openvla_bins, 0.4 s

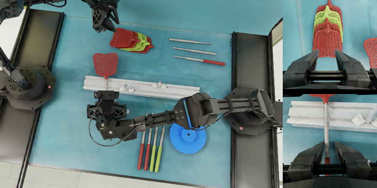R -144 34 900, -11 -45 88, 99 0 13, 24. L -110 -296 922, 54 38 75, -23 93 -30, 34. Camera 897, 1 -29 -96

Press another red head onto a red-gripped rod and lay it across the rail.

128 126 122 128 128 128 103 128 128 128 128 128 128 145
